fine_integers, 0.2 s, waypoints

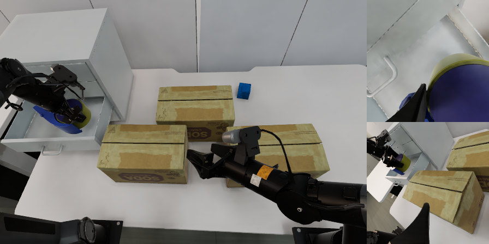R 189 0 252, 56 73 -40, 45 -67 -59, 82. L 338 401 226, 28 -3 -96, -56 -82 -14, 87. Camera -11 9 705, 53 8 -84, 3 -100 -8
18881,-25,25239,-21020,-2337,-9586,8175,33804,40065,22607,-29087,9297,-4215,8720

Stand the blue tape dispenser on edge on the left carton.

18880,-25,25239,-21020,-2337,-9586,8152,34072,32876,26991,-30746,4961,-6968,4610
